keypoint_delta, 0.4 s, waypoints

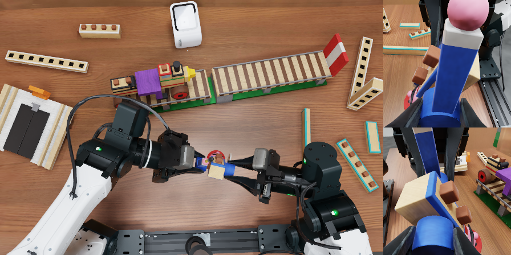R 91 686 128, -95 23 21, 23 5 97, 29. L 20 683 142, 92 39 -10, -9 -4 -99, 29. Camera 910, 1 95 31, 100 -1 0

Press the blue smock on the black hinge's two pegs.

R496490497503494515487490459 L518498501499472485501469426
